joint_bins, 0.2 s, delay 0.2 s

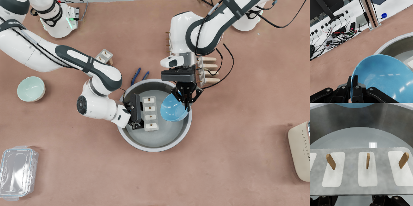R joints -4 60 44 -99 8 161 -82, 555 -27 33, -4 66 -75, 100 7 0, 61. L joints 8 27 -56 -120 98 128 -86, 574 144 217, 79 7 -62, -24 -88 -41, 7. Camera 830 29 1042, -32 -2 -95, 2 100 -3

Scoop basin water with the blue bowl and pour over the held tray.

128 128 128 128 129 128 127 60 128 128 128 128 128 128 128 1
